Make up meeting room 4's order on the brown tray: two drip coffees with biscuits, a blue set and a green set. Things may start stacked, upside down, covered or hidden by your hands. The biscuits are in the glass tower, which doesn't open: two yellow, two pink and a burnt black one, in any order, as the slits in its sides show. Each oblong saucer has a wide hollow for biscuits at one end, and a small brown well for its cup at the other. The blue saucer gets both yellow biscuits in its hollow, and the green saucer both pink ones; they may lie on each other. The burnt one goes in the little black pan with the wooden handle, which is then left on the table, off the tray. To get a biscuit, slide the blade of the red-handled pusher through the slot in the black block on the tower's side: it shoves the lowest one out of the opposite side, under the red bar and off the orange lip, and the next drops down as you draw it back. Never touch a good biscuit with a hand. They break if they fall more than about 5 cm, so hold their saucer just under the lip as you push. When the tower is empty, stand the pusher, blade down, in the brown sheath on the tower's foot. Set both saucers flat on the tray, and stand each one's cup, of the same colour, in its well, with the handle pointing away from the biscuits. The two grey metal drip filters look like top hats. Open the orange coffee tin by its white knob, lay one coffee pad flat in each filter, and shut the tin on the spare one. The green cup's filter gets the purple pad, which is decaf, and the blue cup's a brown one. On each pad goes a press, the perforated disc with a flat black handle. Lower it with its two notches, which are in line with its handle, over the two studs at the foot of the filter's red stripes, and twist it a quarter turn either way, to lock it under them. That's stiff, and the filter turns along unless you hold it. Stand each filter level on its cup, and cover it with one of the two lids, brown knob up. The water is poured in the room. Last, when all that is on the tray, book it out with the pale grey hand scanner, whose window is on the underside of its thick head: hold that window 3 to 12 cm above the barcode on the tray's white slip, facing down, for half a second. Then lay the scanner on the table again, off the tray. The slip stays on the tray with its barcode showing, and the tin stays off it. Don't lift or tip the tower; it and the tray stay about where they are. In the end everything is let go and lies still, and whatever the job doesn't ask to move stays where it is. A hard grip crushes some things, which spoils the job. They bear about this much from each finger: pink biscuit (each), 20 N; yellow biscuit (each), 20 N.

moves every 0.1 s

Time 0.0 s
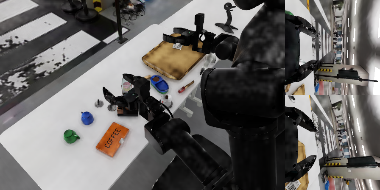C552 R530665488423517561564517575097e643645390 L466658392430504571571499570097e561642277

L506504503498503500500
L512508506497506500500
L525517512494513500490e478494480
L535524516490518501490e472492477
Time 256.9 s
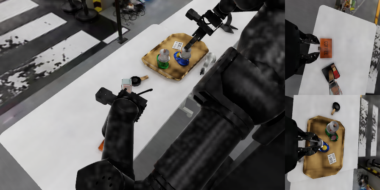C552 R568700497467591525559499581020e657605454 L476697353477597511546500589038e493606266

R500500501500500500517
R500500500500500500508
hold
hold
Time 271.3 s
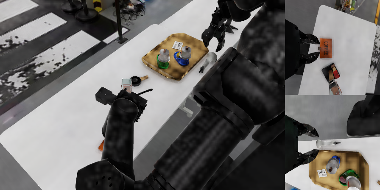C552 R604693486514598516424500566055e660582459 L476697353477597511546500589038e493606266

hold
hold
hold
hold
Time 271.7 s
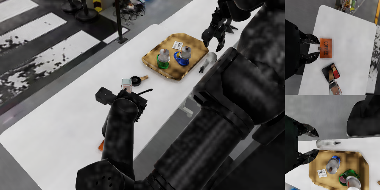C552 R604693486514598516424500566055e660582459 L476697353477597511546500589038e493606266

hold
hold
hold
hold
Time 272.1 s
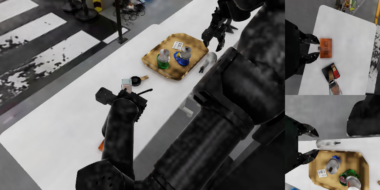C552 R604693486514598516424500566055e660582459 L476697353477597511546500589038e493606266

done
